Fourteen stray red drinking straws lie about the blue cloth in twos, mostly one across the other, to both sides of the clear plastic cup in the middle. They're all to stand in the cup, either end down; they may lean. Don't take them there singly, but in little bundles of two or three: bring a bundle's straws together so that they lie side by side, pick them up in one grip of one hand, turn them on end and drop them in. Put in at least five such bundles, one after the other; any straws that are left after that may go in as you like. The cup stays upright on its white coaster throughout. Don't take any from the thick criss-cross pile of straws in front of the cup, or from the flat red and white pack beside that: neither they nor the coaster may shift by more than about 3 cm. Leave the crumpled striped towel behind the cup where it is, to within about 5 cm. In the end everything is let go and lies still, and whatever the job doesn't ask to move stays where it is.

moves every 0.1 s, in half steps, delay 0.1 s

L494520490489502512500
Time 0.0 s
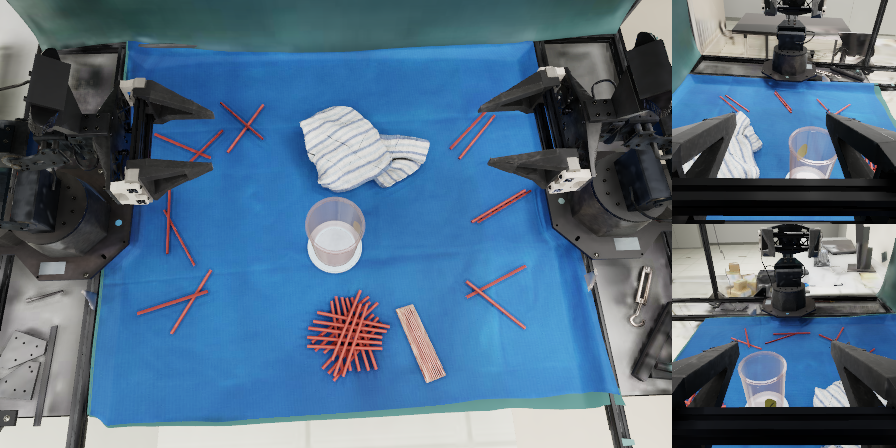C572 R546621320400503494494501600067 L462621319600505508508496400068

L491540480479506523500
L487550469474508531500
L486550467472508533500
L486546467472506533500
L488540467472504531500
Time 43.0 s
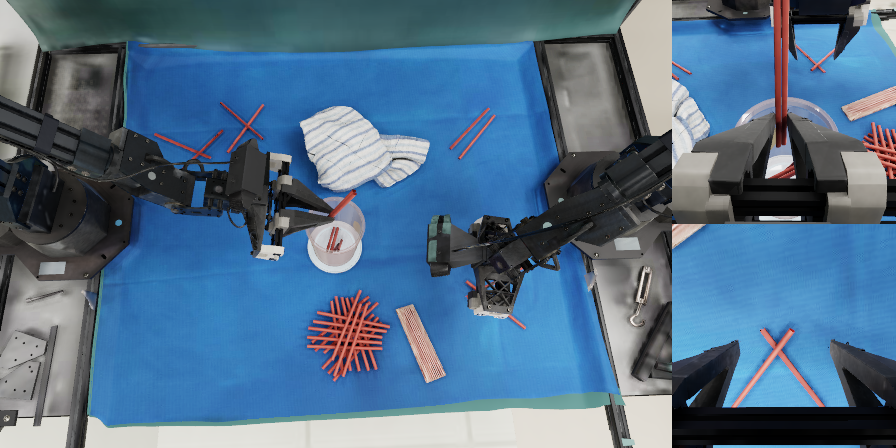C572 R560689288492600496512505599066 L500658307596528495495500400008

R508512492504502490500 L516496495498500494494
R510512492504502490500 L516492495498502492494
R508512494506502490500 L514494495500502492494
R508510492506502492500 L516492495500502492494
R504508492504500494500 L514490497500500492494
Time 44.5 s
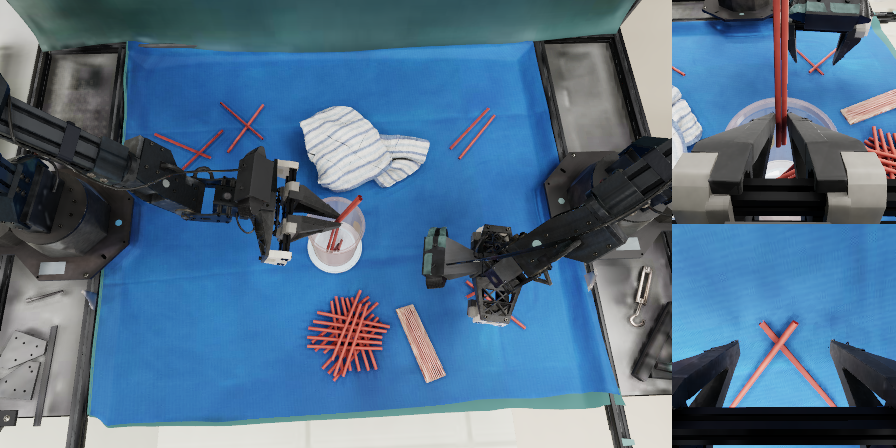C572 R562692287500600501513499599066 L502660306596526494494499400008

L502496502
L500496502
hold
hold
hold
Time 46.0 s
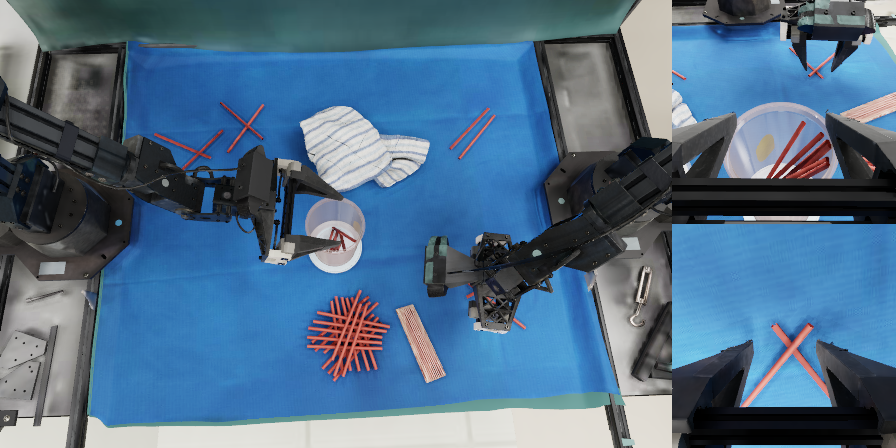C572 R563695284499600500512500599045 L503659306597525494494500400067

R510508506
R510506508
R510506508
R510506506
R506504504
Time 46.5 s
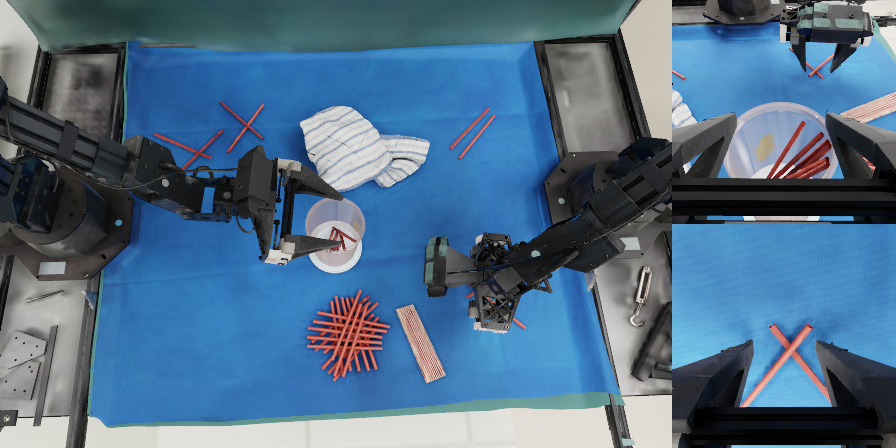C572 R563696285499600500512500599045 L503659306597525494494500400067

R502502502500500498486
R502502502500500498486
R500500502500500500460
R500500502500500500467
R500500502500500500482
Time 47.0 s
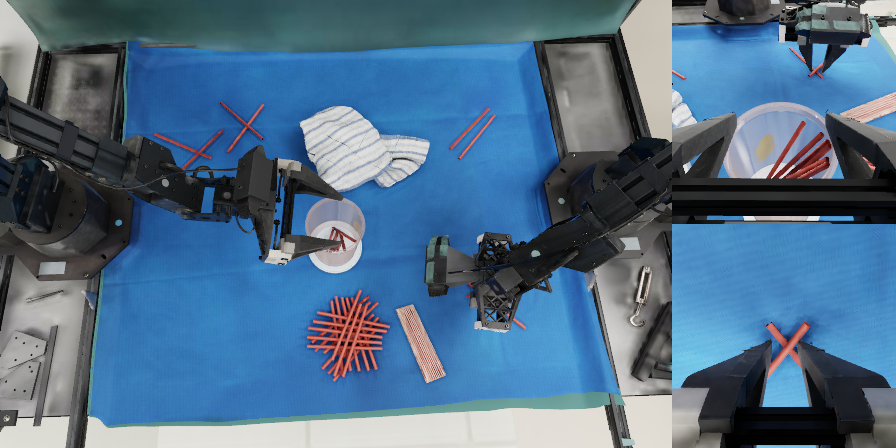C572 R564696285500600501512499599004 L503659306597525494494500400067

hold
hold
hold
hold
hold
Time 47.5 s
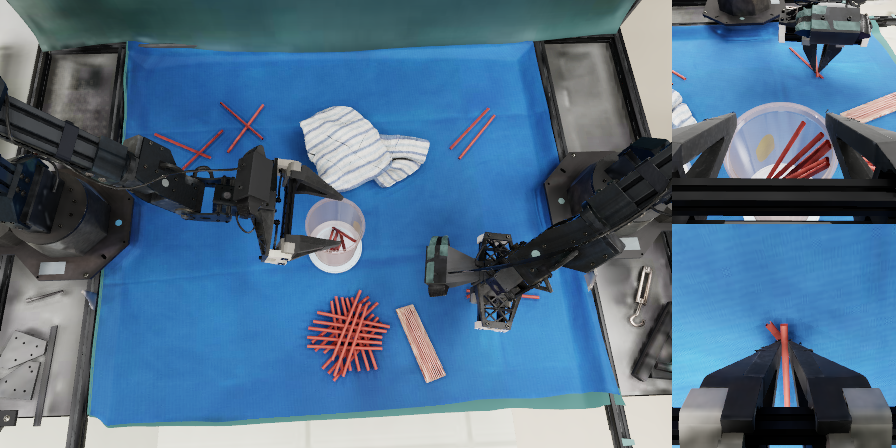C572 R564696285500600501512499599003 L503659306597525494494500400067

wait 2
R500490500500498500497
R500480498500494500497
R502482496500478500497
R502486492498466502497
R504492490498458502497
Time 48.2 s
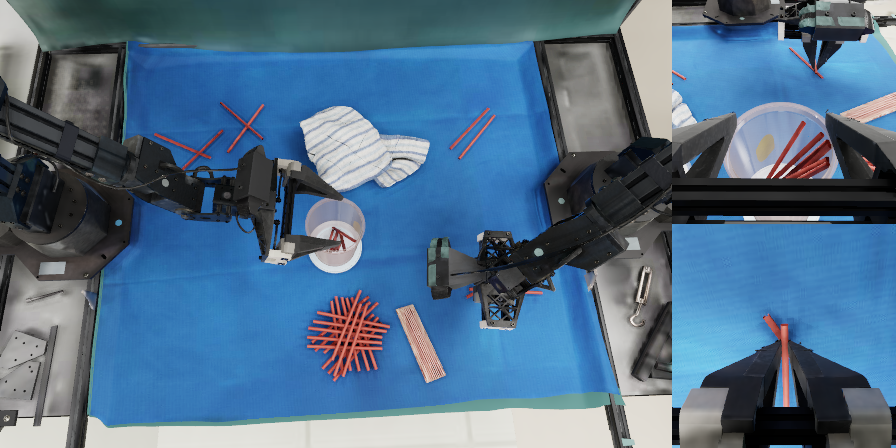C572 R565694286501600501501499600003 L503659306597525494494500400067

R504494490498456502497
R508496490498456500497
R509494488498456500497
R509496488500456502497
R511496488500456502497
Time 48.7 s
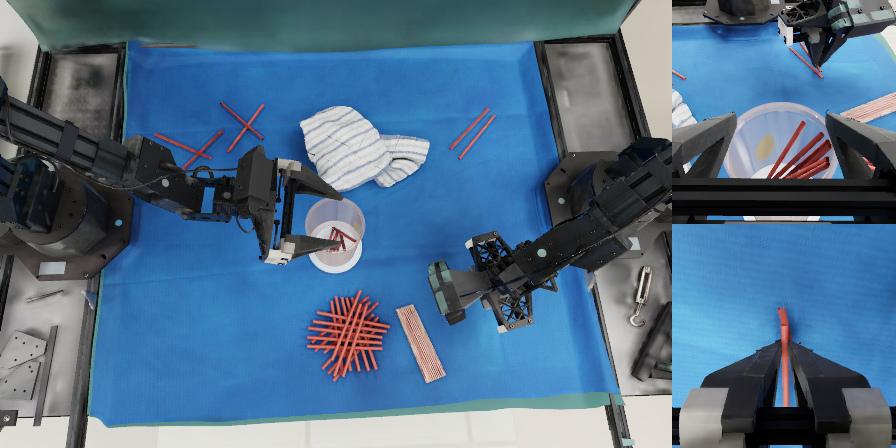C572 R566694285501600501467500594003 L503659306597525494494500400067

R508502490500472502497
R504506494498488500497
R500506496
R500508498
R504508498500500500539
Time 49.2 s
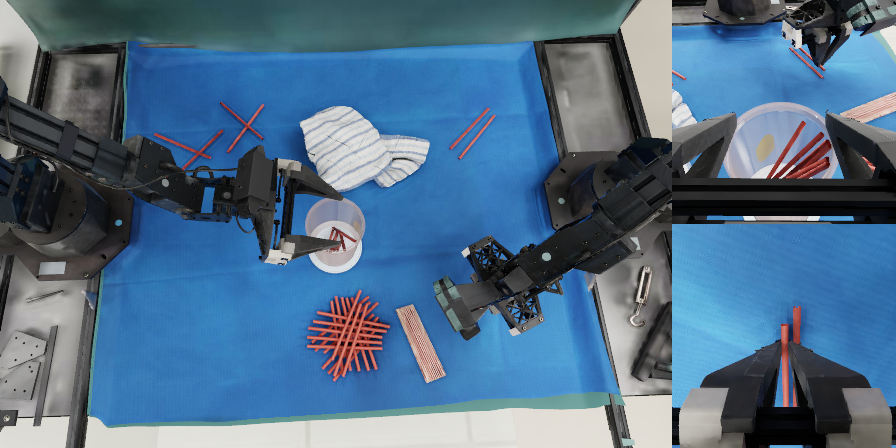C572 R566695284500600500455500589003 L503659306597525494494500400067

R502504498500500500539
R502502498502500500528
R502502498502500500508
hold
R502502496
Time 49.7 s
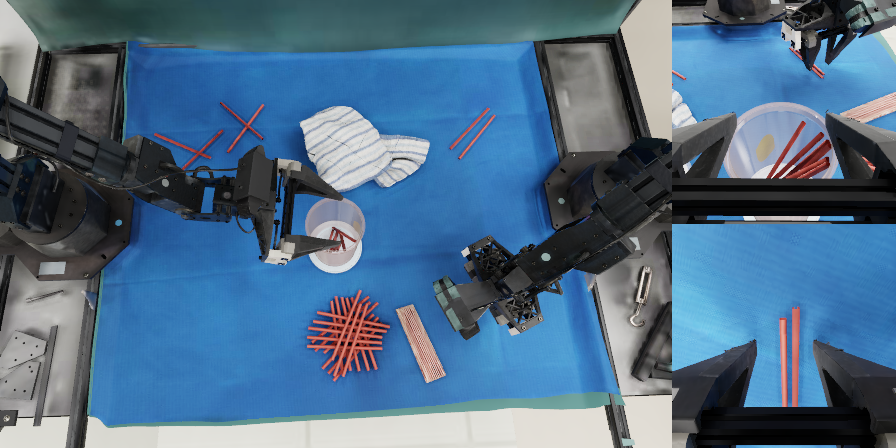C572 R566695284500600500455500589040 L503659306597525494494500400067

R502502498
R500506498
R500510498
R500514498
R500510498
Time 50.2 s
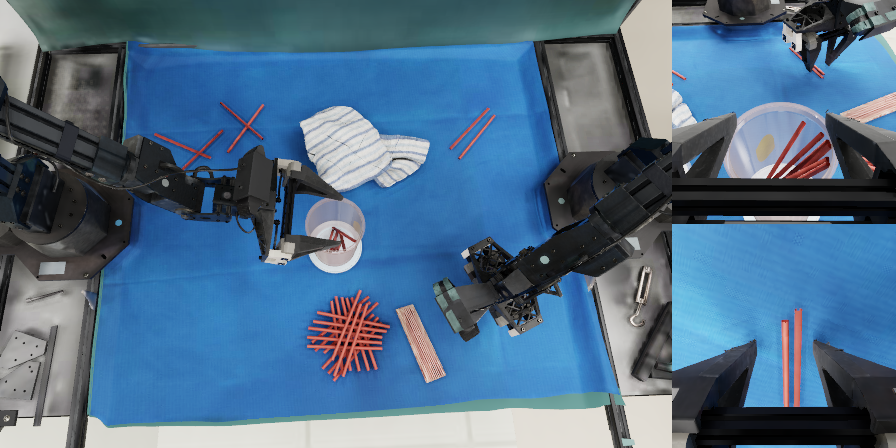C572 R566697284500600501455499589040 L503659306597525494494500400067

R502504500
hold
hold
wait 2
R500500502500500500460
R500500500500500500460
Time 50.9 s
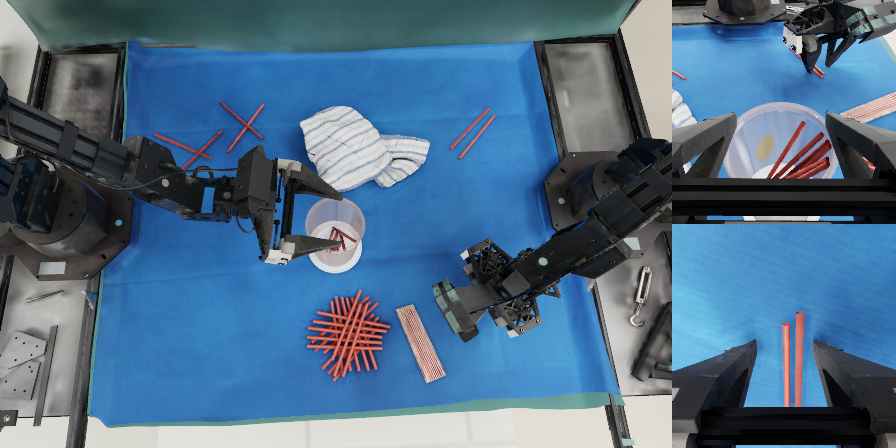C572 R567697284500600501455499589026 L503659306597525494494500400067

R500500500500500500474
R500500500498500500491
R500500500500500500492
R500502502500500500492
hold
R490472504496502506492 L481494515504498510500
R480444507491506512492 L461490528507496520500
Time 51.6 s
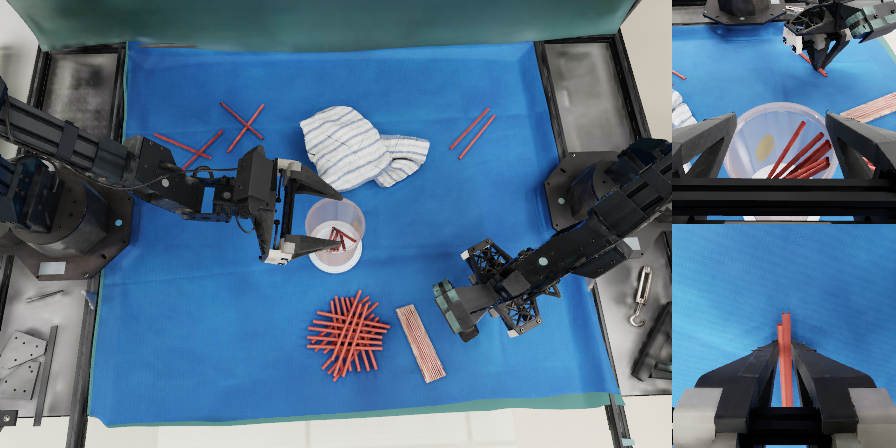C572 R567697284500600500455500589007 L502658306596526494494500400067

R478444507491504514493 L463488528507496518500
R469440511487506519493 L460494534507494520500
R463436512483508525493 L454500536507494524500
R461440510483508525493 L458502532507494522500
R459440512485508525493 L456508534507494524500
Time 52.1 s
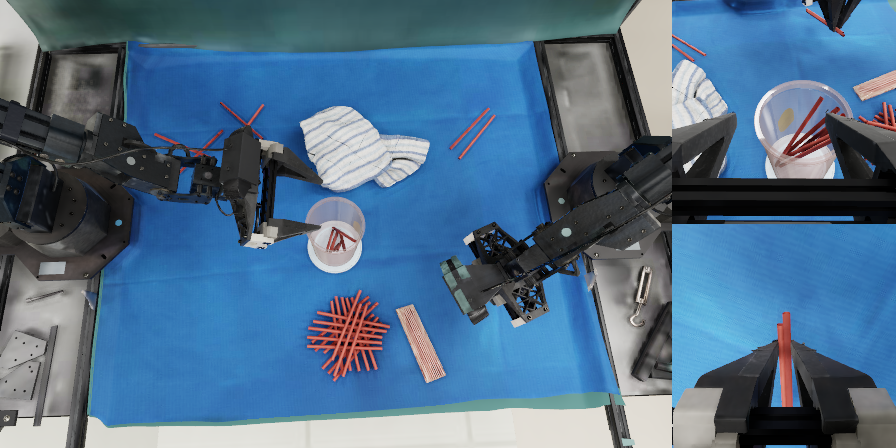C572 R560683285483598490459503591007 L493655313591542500497505400067

R455436512485510529493 L452510536507494526500
R457442512487508525493 L456512534505494524500
R455442514487508527493 L456514536505492524500
R449438516484510531493 L452520536505492526500
R453444514487508527493 L458518532503492524500
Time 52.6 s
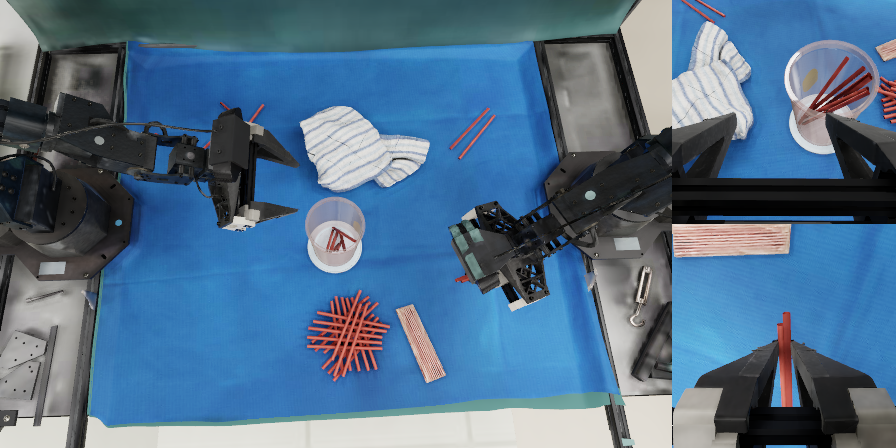C572 R552672288465592482464504593007 L484656319583555505500509400067

R451442516489508529493 L456524532503494526500
R447438515488510531493 L454528536503494528500
R451444512489508529493 L460524532501492524500
R447444513489510529493 L458526532499490524500
R441438515488510533493 L456528532499492526500
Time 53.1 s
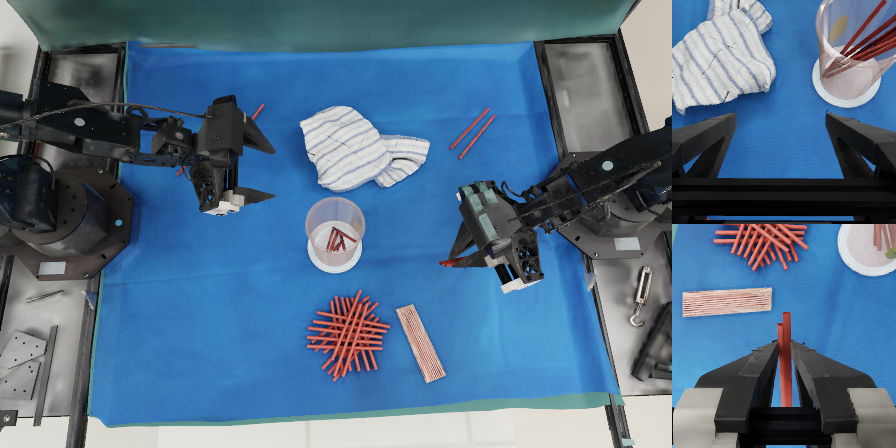C572 R543661290446581477468505594007 L475659325572569510502512401067

R445442515491508530493 L461528528499492524500
R441438517490508532493 L460530530499492524500
R435432517490508536493 L457534530499492528500
R439436515490508534493 L462532530499492524500
R435434515490508536493 L462532530497492524500
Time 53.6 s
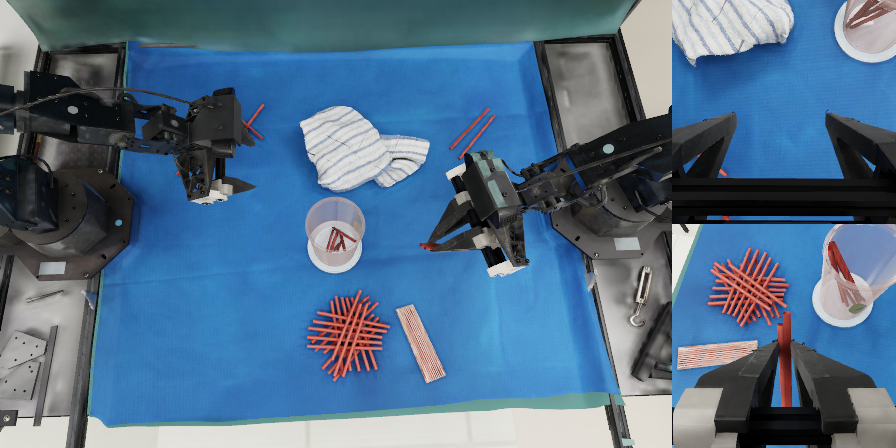C572 R533651294429566476472504596007 L466665332558580513505513401067

R429430519492510538493 L460534532497492526500
R435438517492508534493 L465532528497492524500
R433442519494508534493 L463536528495490526500
R427440518494508538493 L463540528495492528500
R433444517494508534493 L469534527495492524500
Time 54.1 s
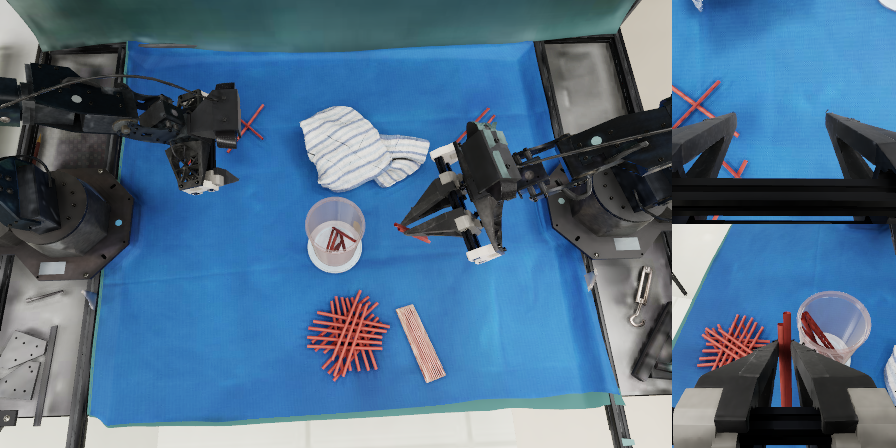C572 R521642297415546477475502597007 L458671337543589514508512401067

R429448521494510534493 L469534529493492524500
R421452524494512536493 L466536530493492526500
R429454523494510534493 L469532527493490522500
R427468524495510522493 L467536528491490524500
R419478528497510512493 L460544530489490527500
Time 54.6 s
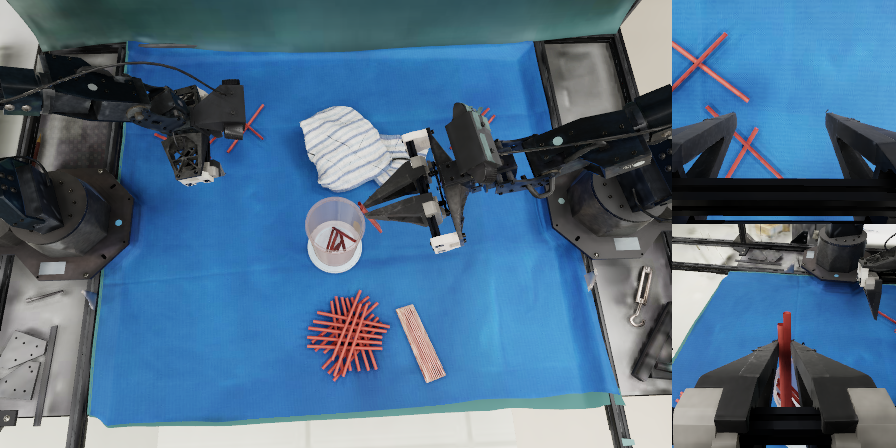C572 R507636301406528481480500598007 L450678343527595512512509401067

R435484523498508508493 L471534525491492522500
R451496520498506506493 L471536525489492521500
R459504514498504506493 L471538525489492521500
R465504512500504506493 L469536523489490519500
R475508513500504506493 L475528519491492516500
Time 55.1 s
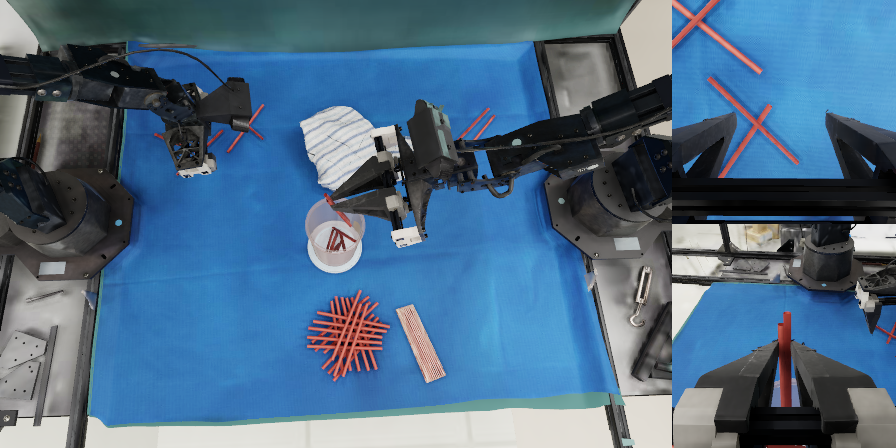C572 R498640304405528484484500599007 L443685348511599506517504402067

R484510507500504506493 L481524513491494514500
R490512510498504506493 L485520511491496512500
R494514508 L488518509494496510500
R494510508 L490514510496496508500
R496510508 L490514508496496508500
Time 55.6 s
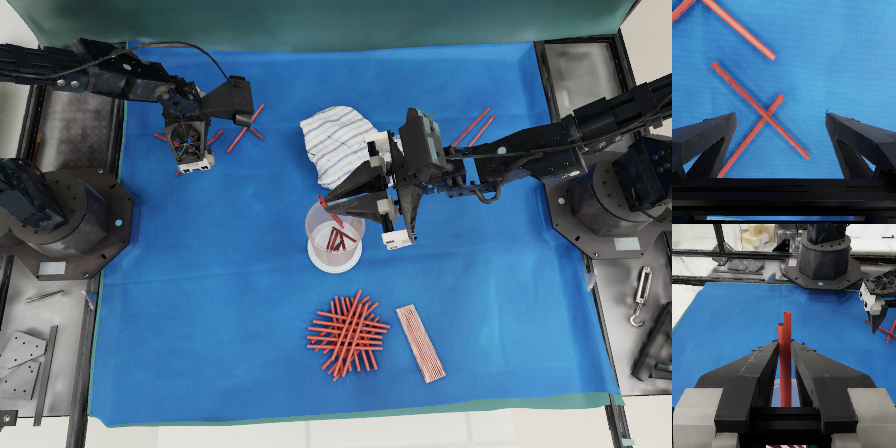C572 R497644305404526485485500599007 L440689350504600502519501402067

R496510508 L490514508494496508500
R496510508 L490514508494496508500
R496510508 L490512508496496506500
R496504508 L494510506496498504500
R496496506 L496506502
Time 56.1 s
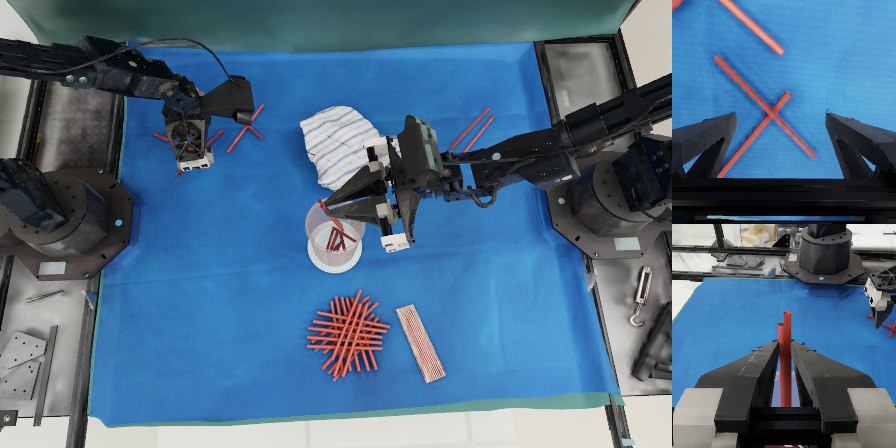C572 R497647305404526485485500599007 L438691351502600500521500402067

R494492506 L498504502
R494492506 L498506500
R494492506
R496492506
R496490506
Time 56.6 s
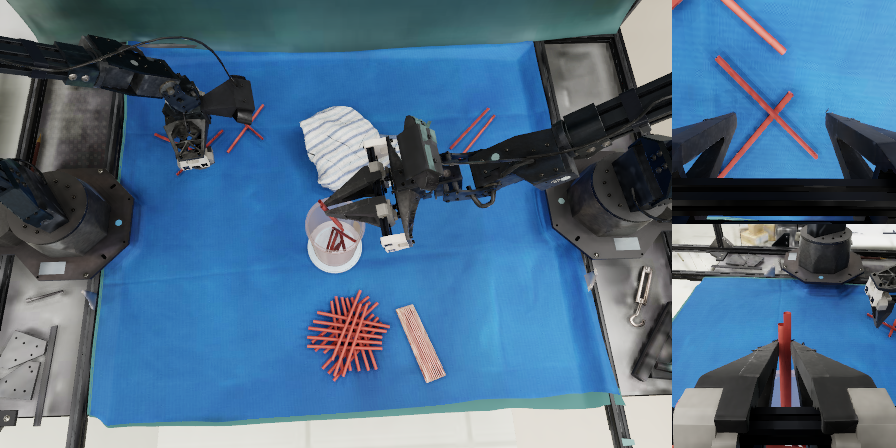C572 R497647305404525486485501599007 L438691351501600499521499402067

R496492504
R496492502
R498494500
R498494500
R496496500
R496496500
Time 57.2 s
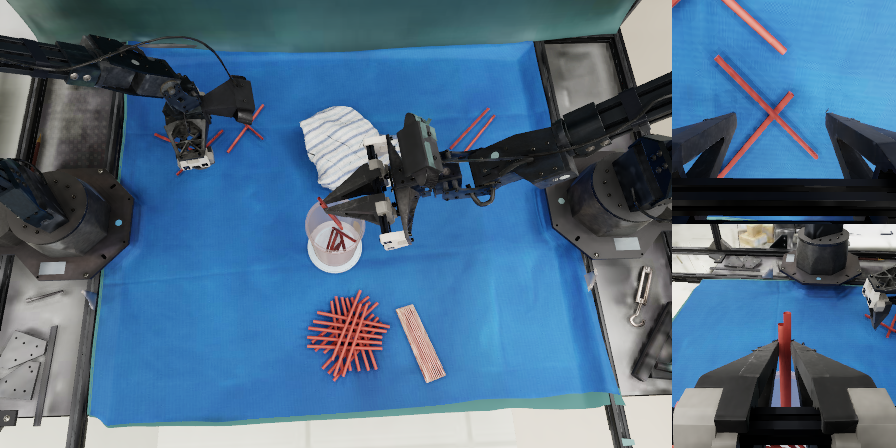C572 R497647306404525486486501599007 L438691351501600499521499402067

hold
hold
hold
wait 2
R502502498500500498540 L492504504500498502479
R502500498500500500540 L488506507500496502479
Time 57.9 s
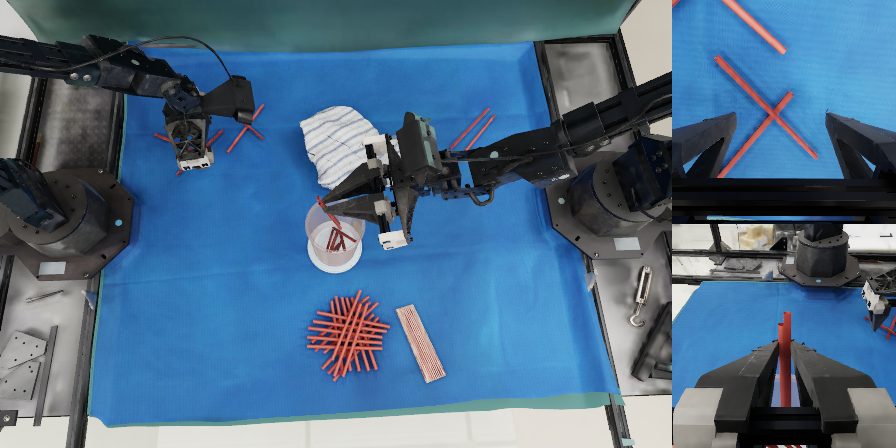C572 R496646306404525486486501599016 L438692351501600499521499402059

R500502500502500500540 L484508509500496502488
R500500498502500500530 L486508505
R502500500502500500517 L490512502
R502500498500500500507 L490518498
L490522496
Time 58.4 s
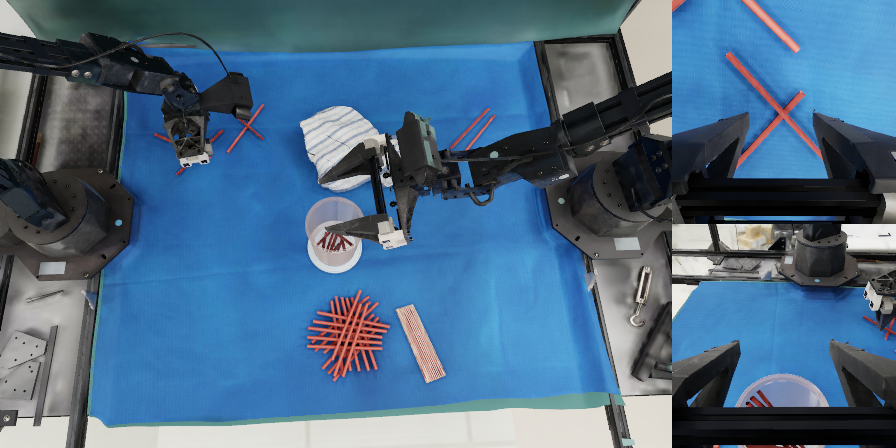C572 R496646306404525487486501599066 L437693353501600499523499403047

L490518496
L490512496
L490508496
L490504496
L490504494
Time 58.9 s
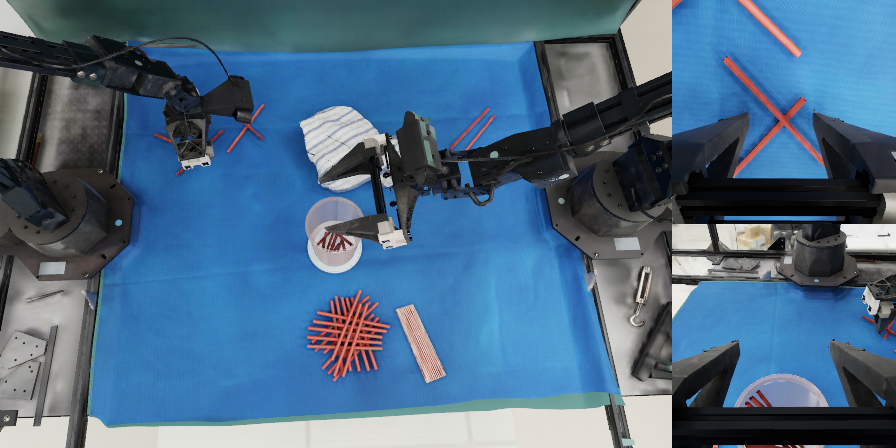C572 R496646306404525487486501599066 L437695353500600499523499403047

L492502496
L496502498
L498500500500500500487
L500498500502500498487
L500498500500498500460
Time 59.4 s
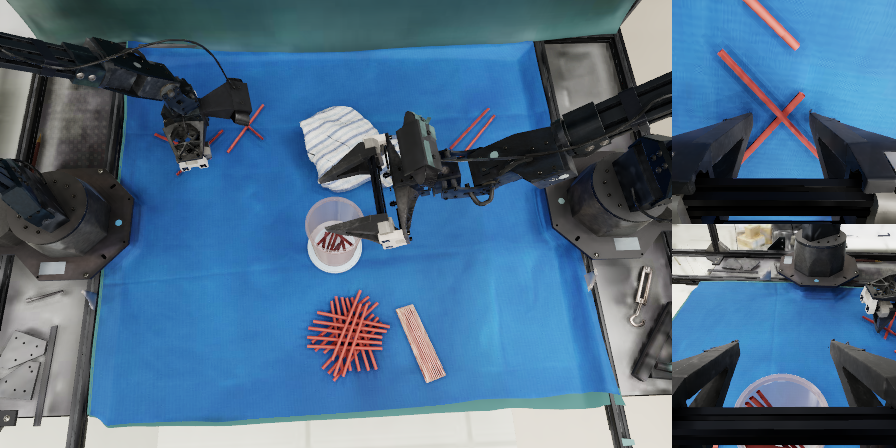C572 R496646306404525487486501599066 L436695353500600499523499403029

L502498500500500500465
L502498502500500500479
L504498502
L504498502
L504498502
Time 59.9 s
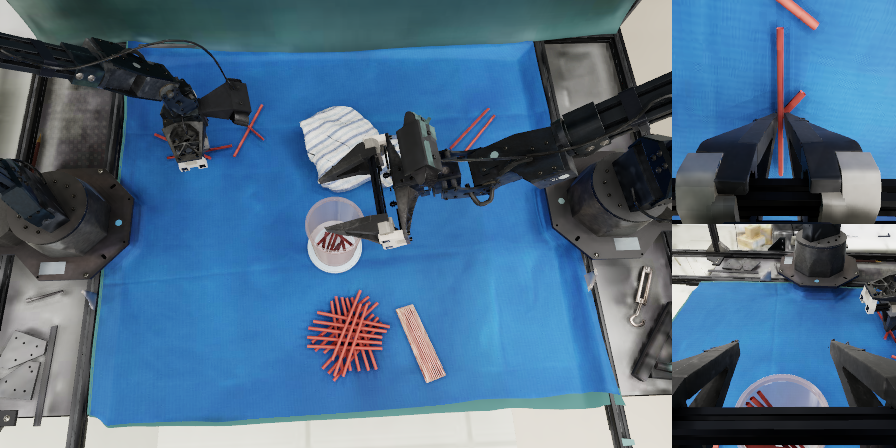C572 R496646306404524487486501599066 L435695353500600499523499403004

hold
L504498502
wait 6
L500492502500502500498
L498482504502506498498
L492484508500520498498
L487490513500532498498
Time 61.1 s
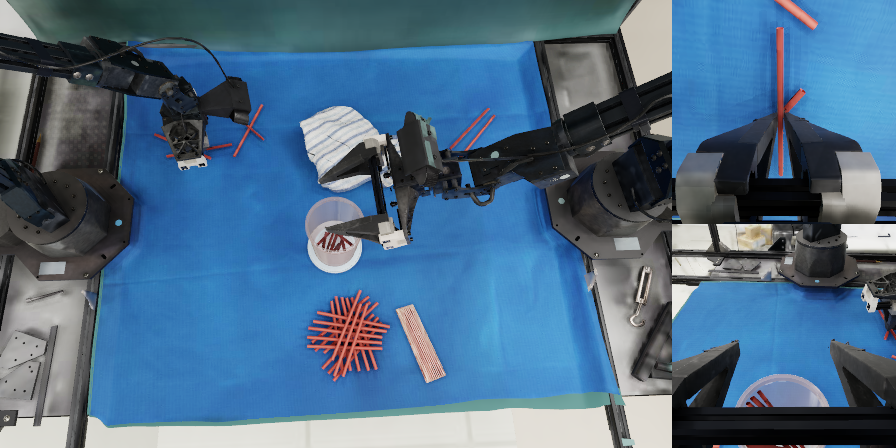C572 R496646306404524487486501599066 L435693353500600499517499402004

L481498515500536500498
L481498515500536500498
L479498513500538500498
L477500513500538500498
L477500513500538500498
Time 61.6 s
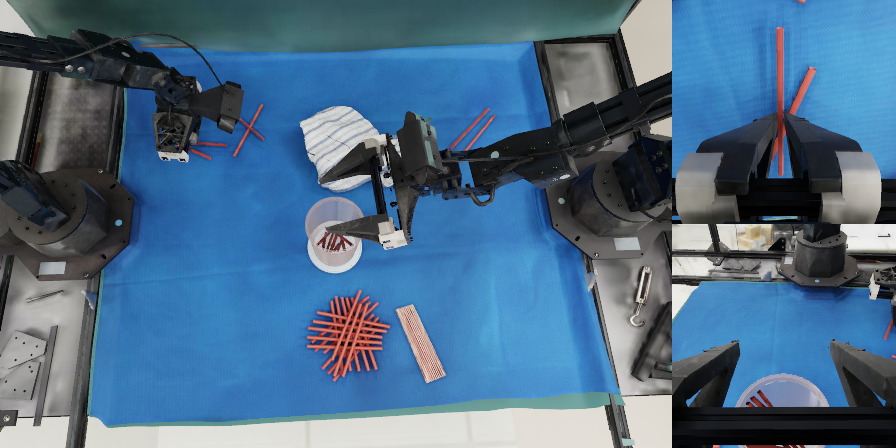C572 R496646306404524487486501599066 L433693357501600499487500401004

L476502509500538502498
L474504507500538502498
L474504507498536502498
L480504503498524502498
L486508499498508502498
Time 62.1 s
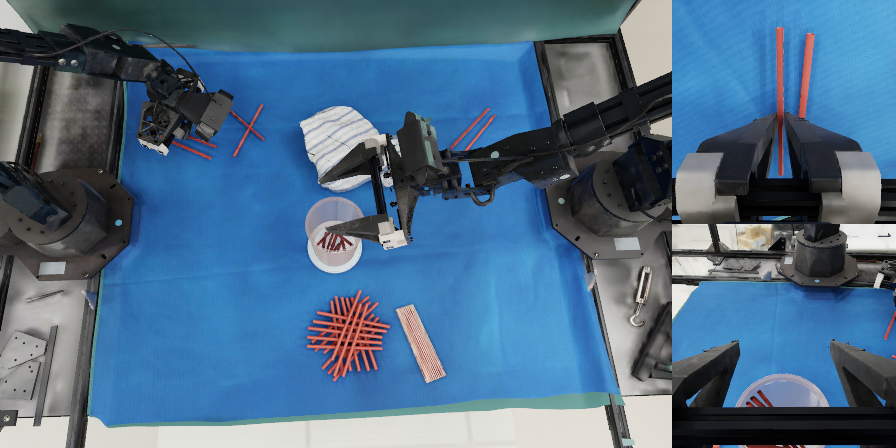C572 R496646306404524487486501599066 L429692360501600500460500408003

L490514496
L490514494
L488516491
L488514489496500502540
L488510491496502502540
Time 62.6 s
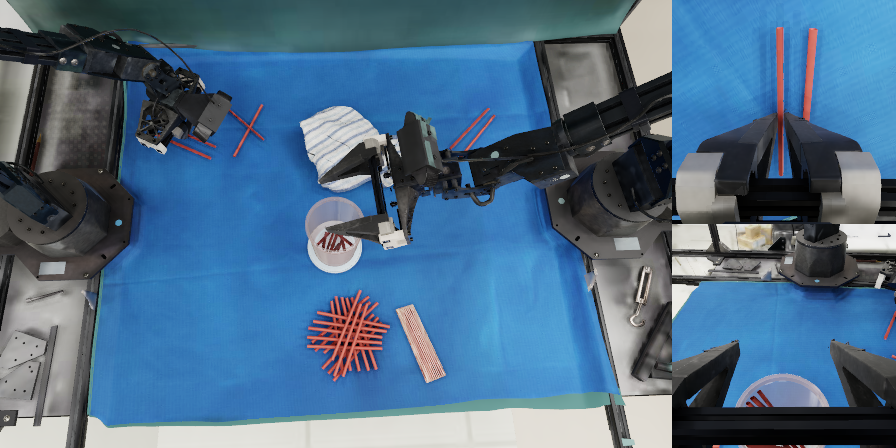C572 R496646306404524487486501599066 L429693361501600501459501409022

L488510489496500502529
L490510490496500502510
L490510490
L492506494
L494504496
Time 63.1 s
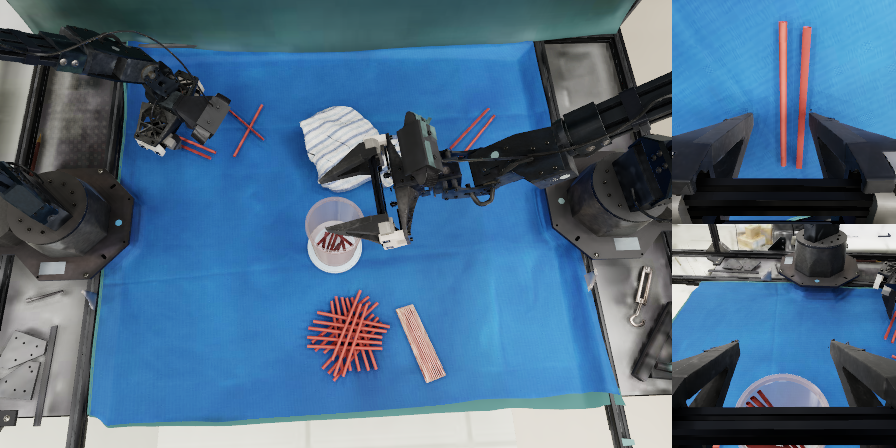C572 R496646306404524487486501599066 L428694360501600499459500409041

L498508496
L498512498
L500514500
L500508500
hold
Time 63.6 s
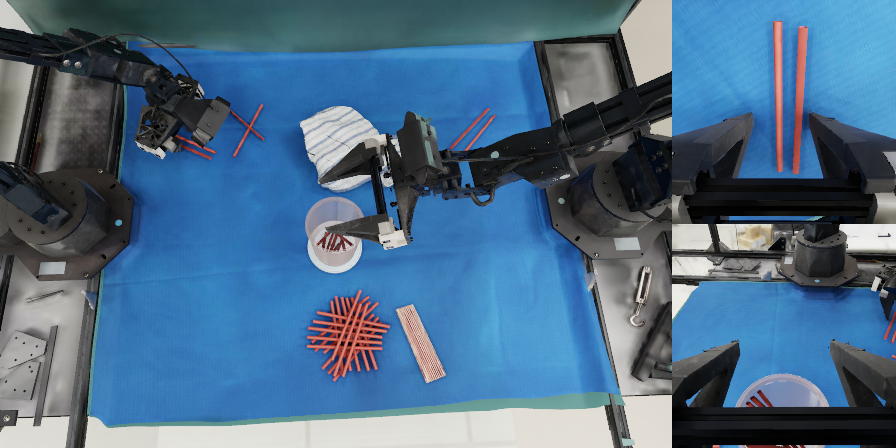C572 R496646306404524487486501599066 L428696359500600499459499409041

hold
hold
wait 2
L500502500500500502460
L500502502500500502460
L500500500500500500473
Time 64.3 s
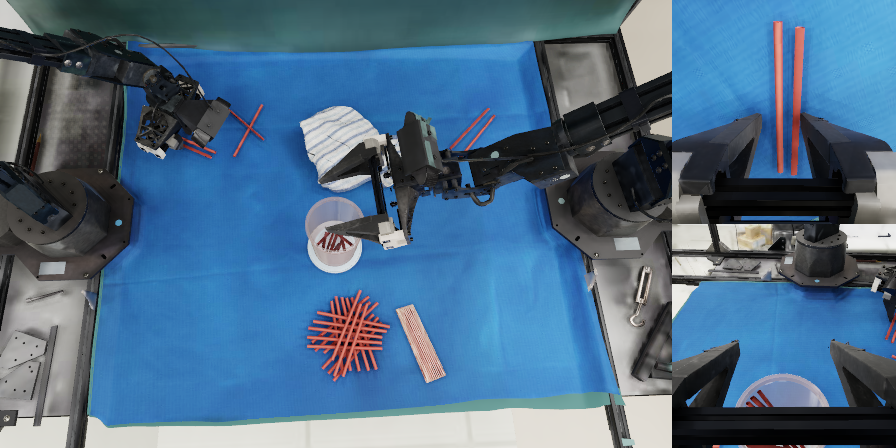C572 R496646306404524487486501599066 L428697360500600499459500409009

L502500500500500500492
L500500498500498500493
L502500500500500500493
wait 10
R513510513510500492500 L508472494504496496493
R529516525519500487500 L517444489510494490493
R531514526517500487500 L521440489513496489493
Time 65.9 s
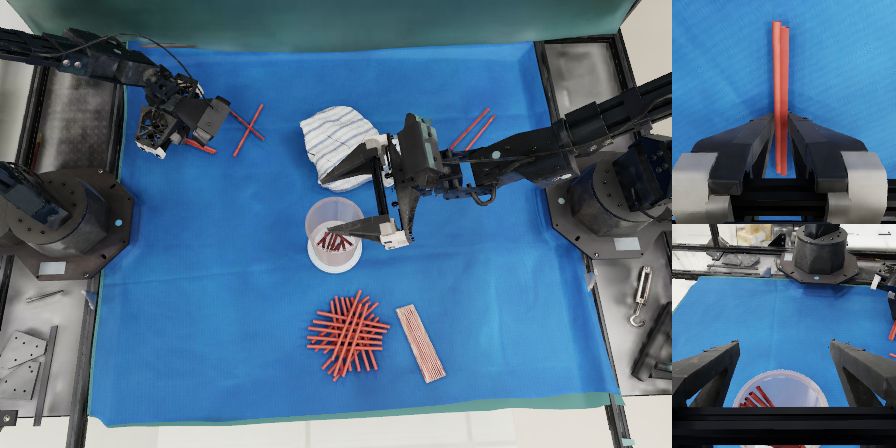C572 R499648307405530487485495599066 L429692359503600502462503408008

R532514534517502485500 L529440481515498483493
R536516536521500483500 L539436478519496477493
R532516534517500485500 L539442476517496477493
R534518536517500485500 L545444472517498473493
R538522536519500483500 L549444470515498471493
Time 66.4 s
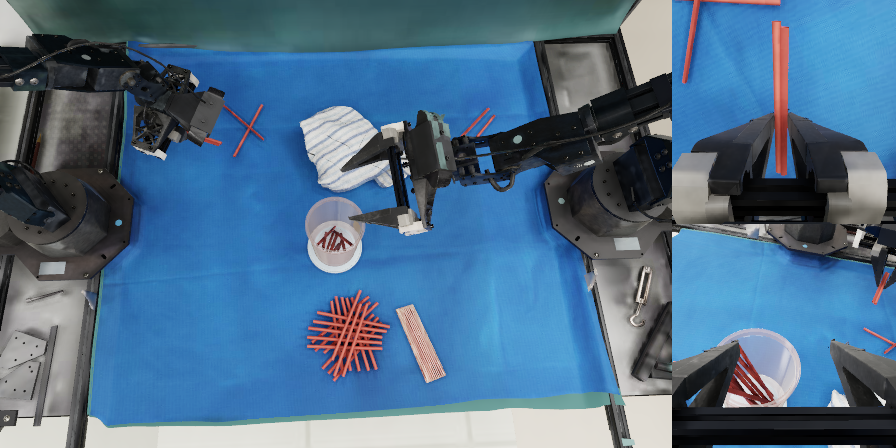C572 R507651314409541491483482597066 L436680354518597513468519407008

R535520532519500483500 L549448472513498473493
R537520532517500483500 L552452468511498471493
R540524536517500481500 L556448467510498466493
R534520534515500483500 L549456470507500470493
R536522536515500481500 L554456469506500468493
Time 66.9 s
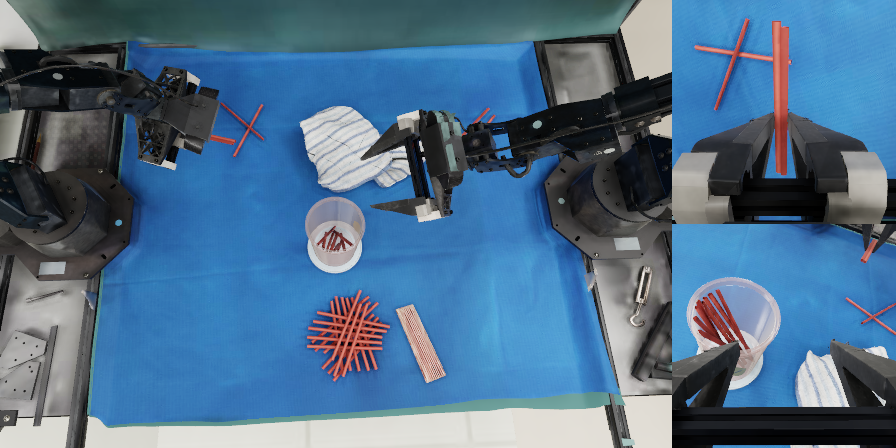C572 R514654319415552496478471593066 L446670347536591520475530408008

R540524536517500479500 L558454465504500464493
R537522532515500481500 L551458470504500468493
R538526534517500479500 L554458469500500468493
R544528538519498477500 L560454465498500464493
R537524532515498481500 L551460470498500468493
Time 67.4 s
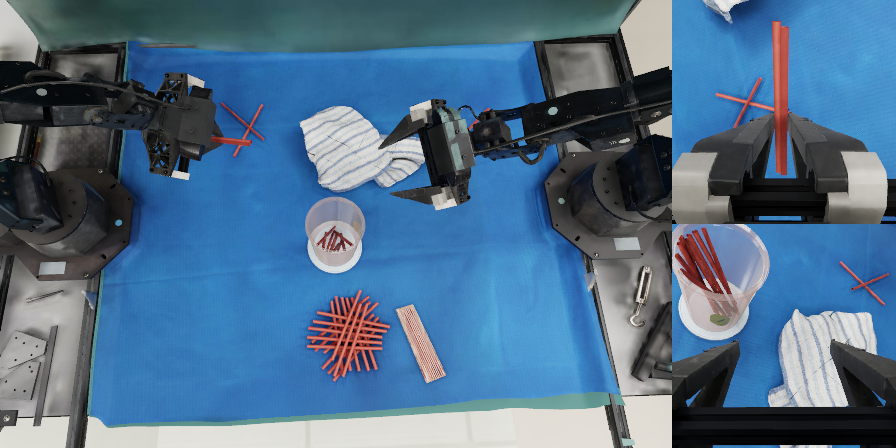C572 R523658327424565502471462588066 L457662340557579521485535407008

R538524536513498479500 L554460467496500468493
R546530540513498475500 L558458463492498464493
R539526532509500478500 L550464468495502470493
R540526534509500476500 L554460467494502468493
R548532538513496473500 L560458465490500463493
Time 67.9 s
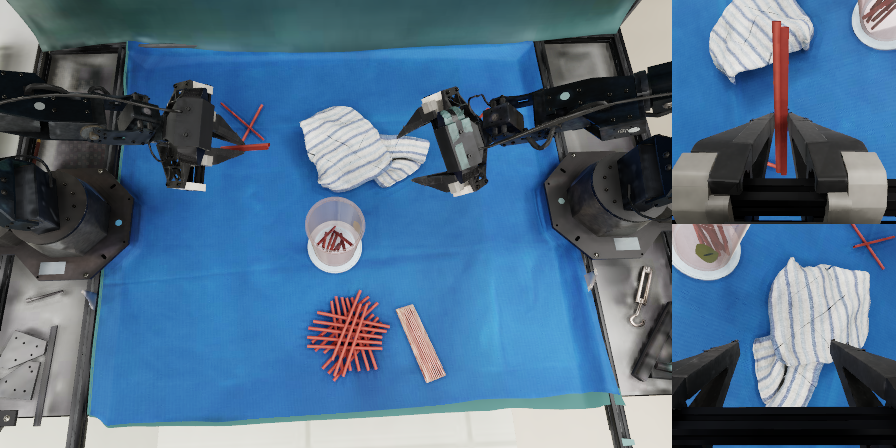C572 R530662333433574507462458583066 L466655334571568518494532405008

R539526532509498478500 L547468470491502472493
R544532536507500476500 L552468466489502471493
R550534538509498472500 L560464461484500467493
R541530530505500476500 L548468468489502473493
R544530534505498474500 L554462465487502469493
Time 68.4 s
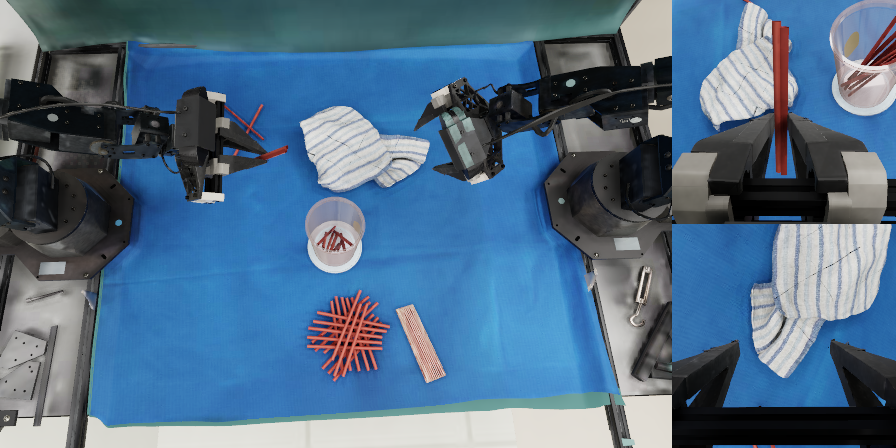C572 R540667340446583512453459578066 L476651326584554512499523403008

R552536541506496468500 L562458463482502465493
R542530532503498476500 L551464470487502471493
R544532532501500474500 L554460467487506469493
R552540537500496468500 L562458461484506467493
R545534530499498474500 L552460466487506471493
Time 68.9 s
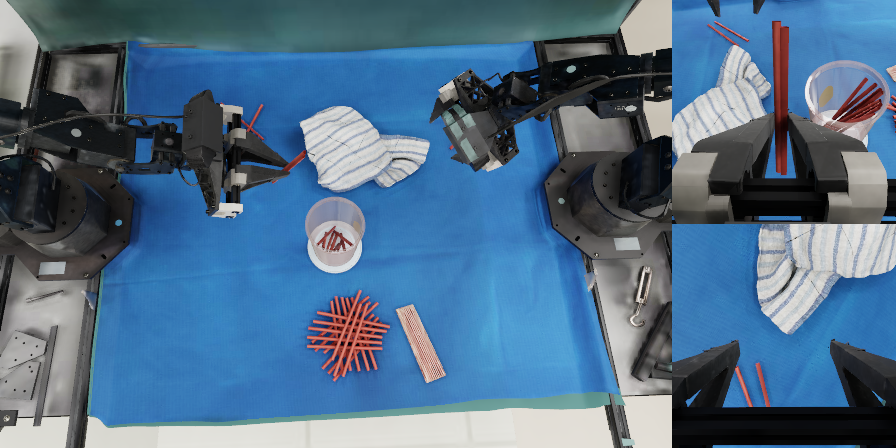C572 R549672348462591513441465573066 L486647320592539506504508400008

R544534534497500476500 L556464463489506475493
R548538536495498472500 L566464457487508475493
R544536532495500474500 L558466461489508477493
R546540534493500472500 L560476457495510484493
R548544536491496470500 L566482453501512488493
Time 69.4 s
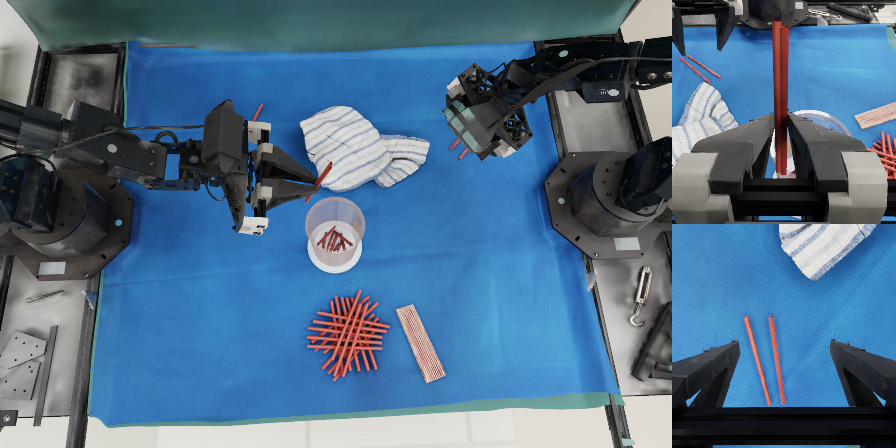C572 R559679355478597512434477572066 L497645313596528500500499400008

R540536532491498476500 L554484459500510492493
R539538530489498477500 L540490468500508492493
R535542526489496477500 L527494479500506492493
R535542526489496479500 L523496483500504492493
R521528517491498486500 L517486485500504490493
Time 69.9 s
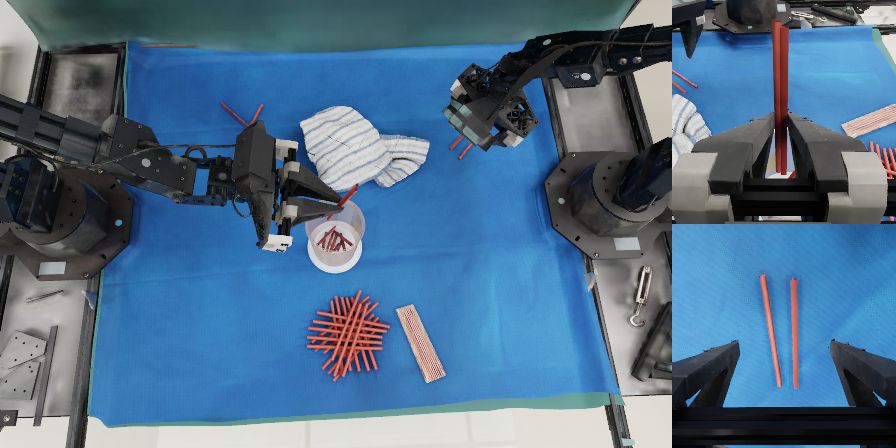C572 R568687361494600505428492569066 L504649308596529496496499400008

R512520509492500492500 L511492488502504490493
R506518504494498494500 L508498490502504490493
R504516502494498494500 L506502490500502492493
R504514502494500494500 L502506492500502494493
R504512502496500494500 L500506492502502494493
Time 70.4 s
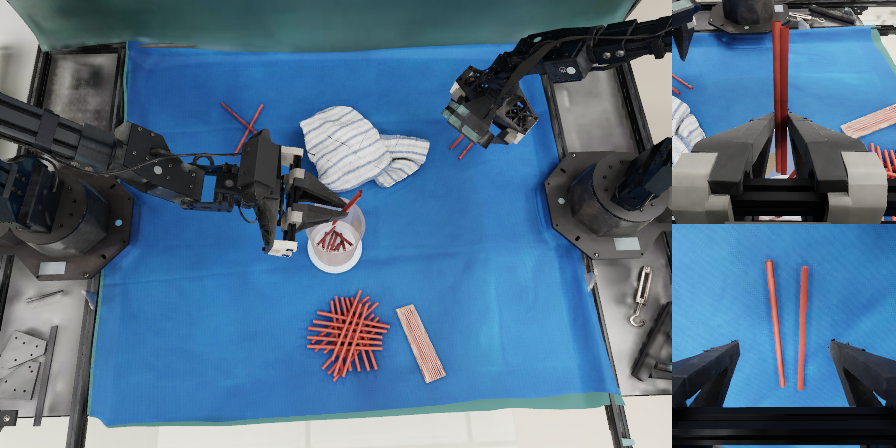C572 R569690362498600502427497568066 L505652307596527495496499400008

R504512500496500496500 L500504492502504494493
R506512500496500496500 L500500492502504494493
R504510502496500496500 L498502492
R506510502496500494500 L500500494
R504508502 L500496494
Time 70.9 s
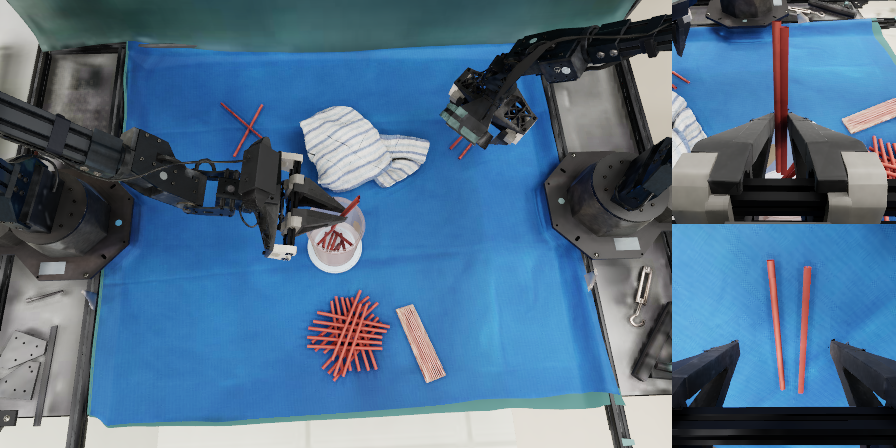C572 R569691363500600502426499567066 L504656307596527495495499400008

R504506500 L500490494
R502504500 L500486492500502494493
R502504500 L500486494
R502504500 L502486492
R502502500 L502488492
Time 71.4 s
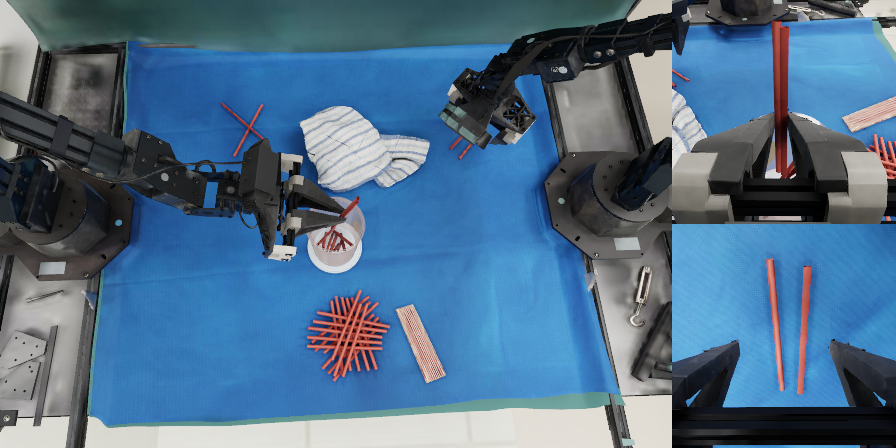C572 R570692363501600501426500567066 L504656307596526495495499400008

R502502500 L500488494
L502490496
L500492498
L500492498
L500494498
L500496500
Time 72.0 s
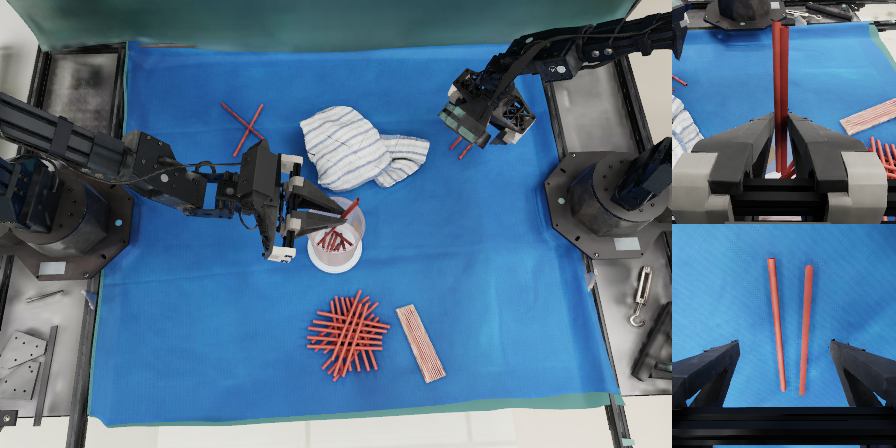C572 R570692363501600500426501567066 L504655306597525494494499400008

hold
hold
hold
hold
R498506506498498502487 L500500502500500500540
R496512510498496502487 L500500502500500500540
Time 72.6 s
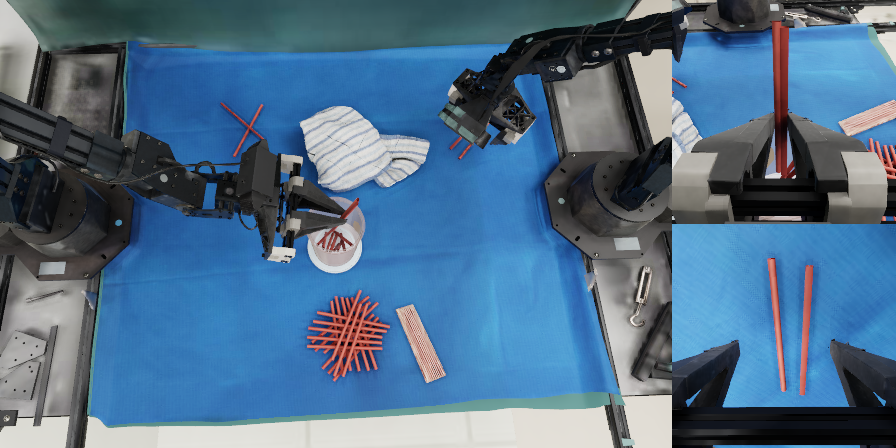C572 R570692363501600500426501567061 L504655306597525494494499400016

R498510510500498500493 L500500500500500500540
R498512504 L500502502500500502532
R500512502 L500500502500500500518
R498516500 L500500502500500500508
R500518498
